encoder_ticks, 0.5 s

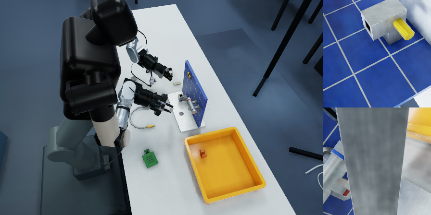R joints -22 -9 60 -107 62 94 34, 307 -78 163, 83 -36 -43, -56 -58 -59, 16. L joints -60 68 -99 -88 -106 44 29, 382 172 125, 62 -72 -31, 11 47 -87, 40. Camera 92 -727 1114, 15 57 -81, 97 -26 0
1793,1945,2728,835,2755,3121,2434,16,1362,2823,917,1046,842,2546,2377,40

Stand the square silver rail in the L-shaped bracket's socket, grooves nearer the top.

1636,1960,2761,932,2698,3046,2176,0,1365,2824,921,1046,839,2543,2376,40
